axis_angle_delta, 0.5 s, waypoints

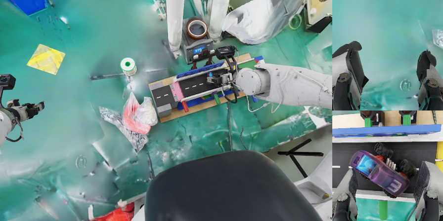R 476 -265 135, 47 26 -84, 7 -96 -26, 78. L 488 421 283, 49 -9 -87, -17 -99 1, 66. Camera 193 25 1044, 21 -5 -98, -25 -97 0

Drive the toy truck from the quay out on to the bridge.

right position: 0.4 -1.4 0.1; rotation: -0.33 -0.82 -0.46 0.8; gripper: 7.7
left position: 0.0 0.0 0.0; gripper: 6.6
